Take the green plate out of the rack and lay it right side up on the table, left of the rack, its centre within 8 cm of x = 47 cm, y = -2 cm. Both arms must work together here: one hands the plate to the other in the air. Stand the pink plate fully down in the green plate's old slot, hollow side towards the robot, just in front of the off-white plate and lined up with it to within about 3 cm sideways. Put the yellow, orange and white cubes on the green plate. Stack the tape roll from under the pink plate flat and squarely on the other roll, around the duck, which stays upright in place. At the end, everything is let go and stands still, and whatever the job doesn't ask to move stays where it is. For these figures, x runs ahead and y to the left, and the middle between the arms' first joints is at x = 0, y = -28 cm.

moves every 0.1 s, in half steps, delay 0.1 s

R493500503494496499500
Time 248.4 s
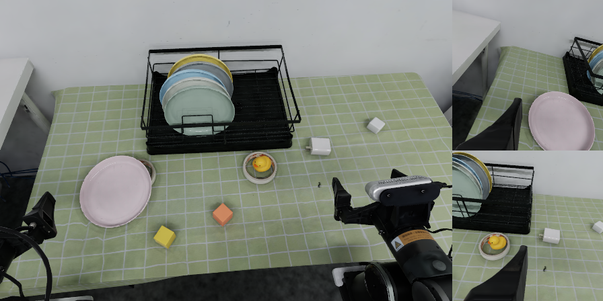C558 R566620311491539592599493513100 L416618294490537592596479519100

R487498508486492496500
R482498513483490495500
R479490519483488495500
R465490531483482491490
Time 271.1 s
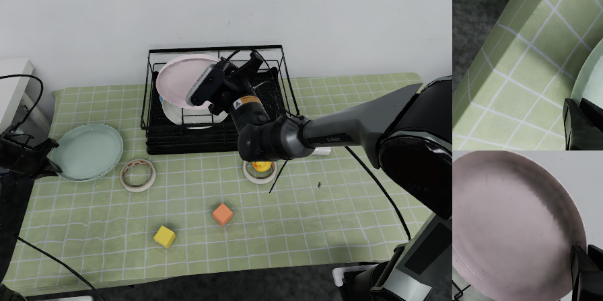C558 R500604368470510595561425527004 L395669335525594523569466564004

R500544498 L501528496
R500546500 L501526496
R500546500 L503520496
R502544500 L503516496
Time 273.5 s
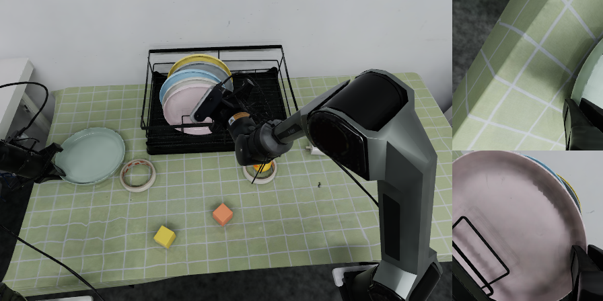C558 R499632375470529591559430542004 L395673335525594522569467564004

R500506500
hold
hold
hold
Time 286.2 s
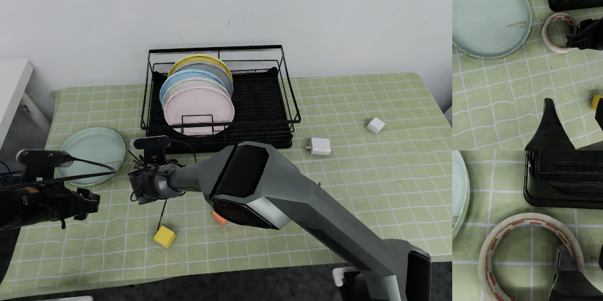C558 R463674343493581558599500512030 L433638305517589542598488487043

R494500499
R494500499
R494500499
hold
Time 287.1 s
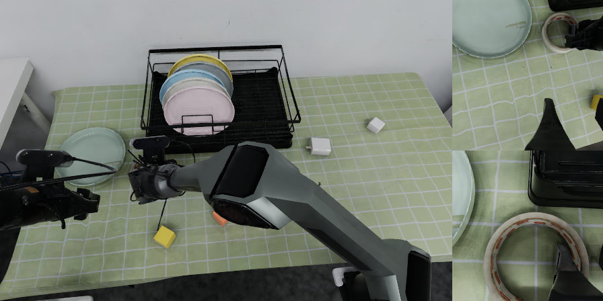C558 R462674343491582557599501513016 L433638305517589542598488487043

R502500500500500498484
R502500500500500498491
R502500500500500498491
R502500498500500498491
R503482492496494501491
R504462486491486503491
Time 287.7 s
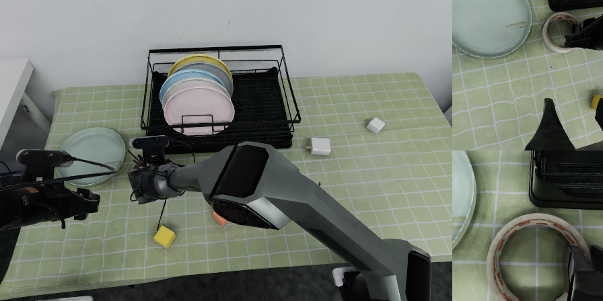C558 R462674343491582557599501514010 L433638305517589542598488487043

R513440482485474506491
R517422480480466509491
R562434491476466509491
R602452497475468506491
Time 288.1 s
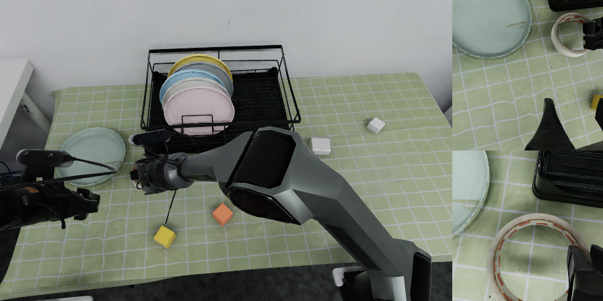C558 R465664339482587547596505529010 L433638305517589542598488487043

R633470504479474507491
R642478510484478510491
R644480514494484513491 L519508495492506499500
R641480520502488516491 L538516488484512498500
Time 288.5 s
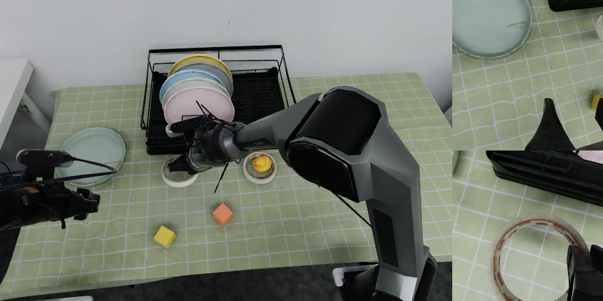C558 R490661340476591533591510539010 L434638305517590541598488486043

R638482525510494516491 L573530475467524501506
R637486531516498513491 L599542465457532503506
R617490530521498509491 L616550457451536515508
R585492525522502503491 L578536467468524513505
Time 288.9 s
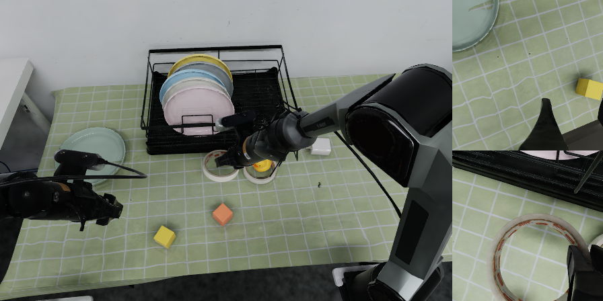C558 R514660343470589535590514541010 L449644300520596518595485472050

R590492530526506500491 L580536468469524517500
R600492536529508494491 L584540466474526522500
R607494539530508490491 L601544463477528529500
R584494531526506490491 L578536467486520526506
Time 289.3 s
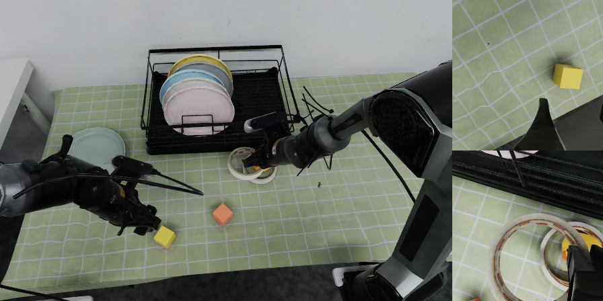C558 R528661346474585545591507541010 L464651295510599501591491459052

R561492526521506493491 L554526478493514521506
R534490517515504496491 L524514488496506512500
R519492511508504499491 L507506493499502506500
R509494507506504501491 L499502496
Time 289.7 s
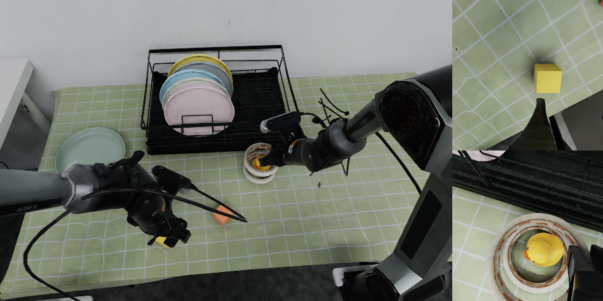C558 R535661349477583551592501540010 L471654293502600498588497453057

R507494505506504501491
R507494505506504501491 L496500497
R507494505 L496500497
R505494505
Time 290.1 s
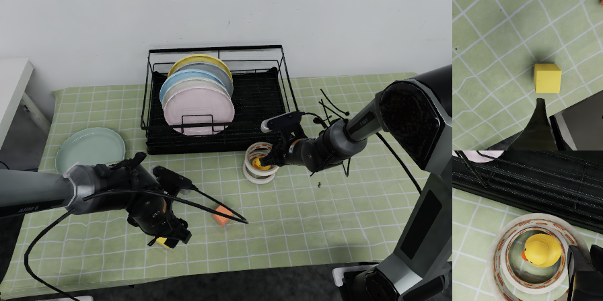C558 R535661349478582552592500539010 L471654293501600498588498453057

R503496505
R502496502
hold
hold
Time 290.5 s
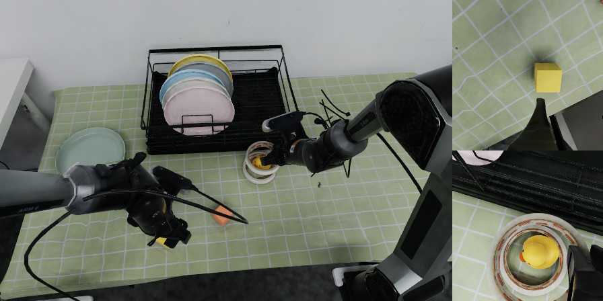C558 R536660349478582553592500538010 L471654293501600498589498453057

hold
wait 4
R500502498498504500491 L491522505
R501504496498510500491 L484546510502498502500
R501508494498522502491 L484574512
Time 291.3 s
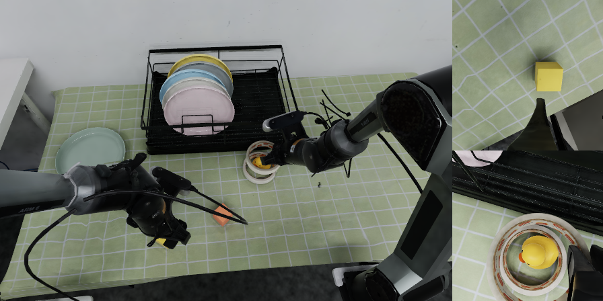C558 R537660350479582554593500536010 L469657292499600496589499454057

R500512490498530502491 L492590515
R500518486500538502491 L500582514
R501522482498544500491 L504570513505500497500
R503524482496542499491 L504552511505500497500
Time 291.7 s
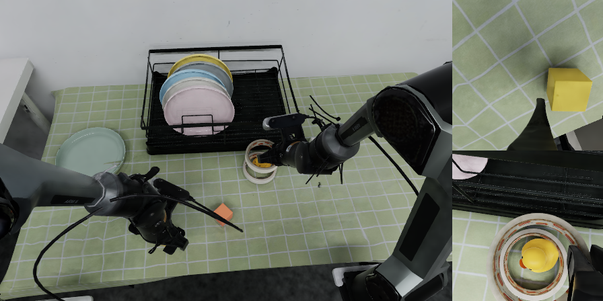C558 R536661348489581558599501517010 L467670293498600496589500454057

R505524483496540499491 L504540511
R502518490498530500491 L503524509
R497514495500520500491 L503512507
R496510499500510500491 L501506506
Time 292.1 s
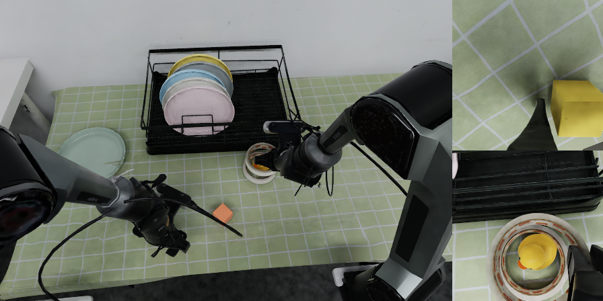C558 R538663346501582558600501497010 L468674293498600497589500454057

R494508499 L501504506
R494506501 L501504506
R494506501 L501504506
R494506501 L501504504
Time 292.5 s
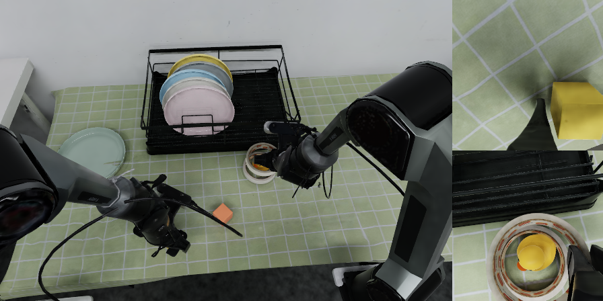C558 R538663346502582558600501495010 L468675294499600498589500454057

R494506501
R494506501
R496504501
hold
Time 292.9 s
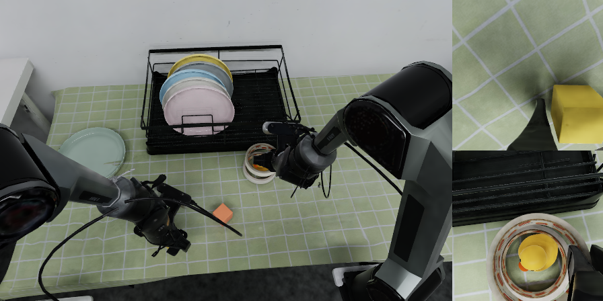C558 R537664346502582558600501495010 L468675294499600498589500454057

hold
hold
L500500500500500500460
L498500500500500500460
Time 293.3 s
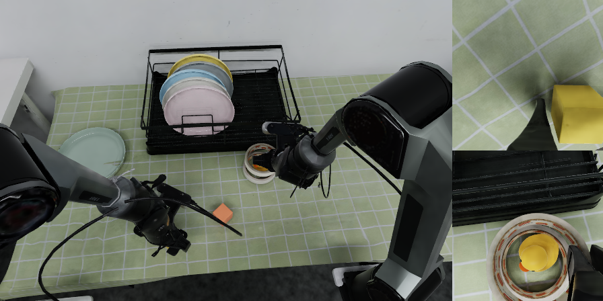C558 R537664346502582558600501495010 L468675294499600498589500454044

L500500500500500500460
L500500500500500500469
L500500500500500500469
L500500500500500500469
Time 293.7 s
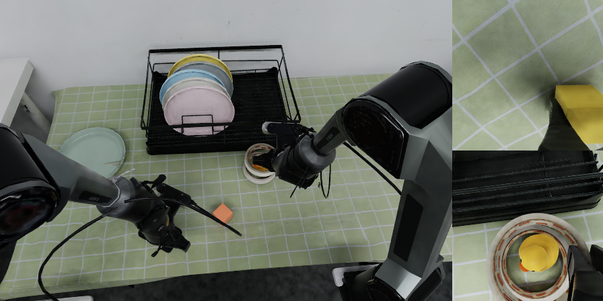C558 R537664346502582558600501495010 L468675294499600498589500454031

R498508498 L500472500505500497490
R496516497 L500444500509500491490
R496522497 L475422520509486491490
R498524500 L451412541509472491490
R500520502 L416440562500456500490
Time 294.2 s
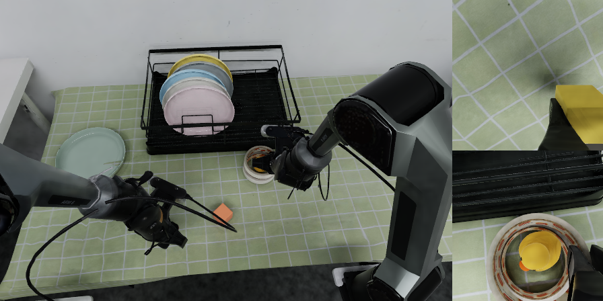C558 R537667345502582557600500496010 L465665298505600504591498460031

R500518502 L392470572493446505490
R500510502 L380488583489440506490
R500504502 L380492593491438505490
L378496595491440503490
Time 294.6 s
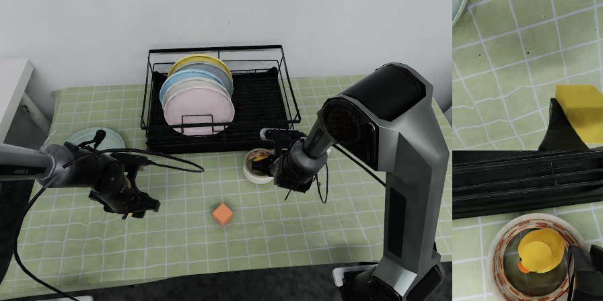C558 R537670346502582558600500496010 L446662311501600502600500491031

L376498594491440503490
L374498596492446501490
L374496596494450499490
L374496596498454500490
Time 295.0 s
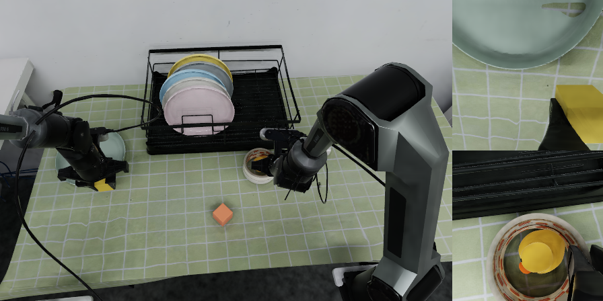C558 R537670346502582558600501496010 L425663327499600499597501524031

L376496594500458498490
L394510583500466498490
L410522569500474498490
L451536541500486498490
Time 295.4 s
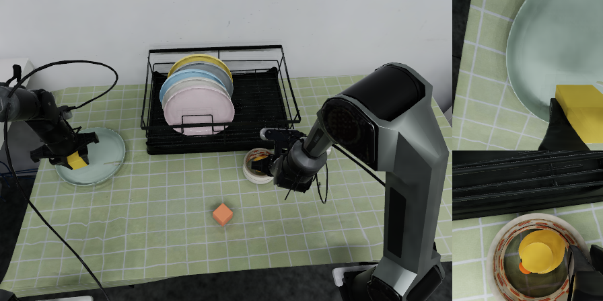C558 R537670346502582558600501496010 L406665342499600500590501544031

L481542519500494498490
L498536510
L502528512
L504514515
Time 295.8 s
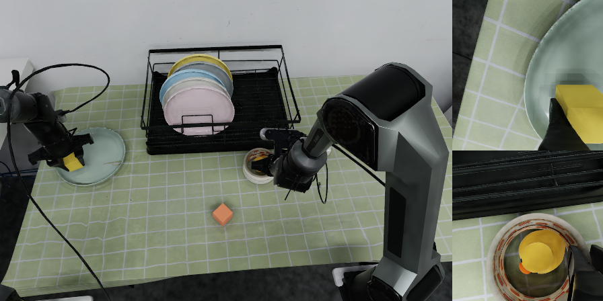C558 R537670346502582558600501496010 L403673342499600497589502546031

L506502515
L506496513
L506494513
L506494513
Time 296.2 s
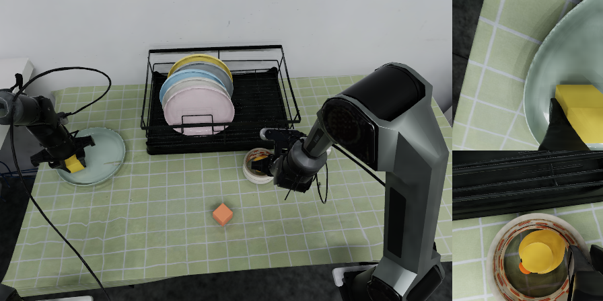C558 R537670346502582558600501496010 L403674342500600497589502546031

L506492513
L504494511
L503494509
L501496506
L501498504
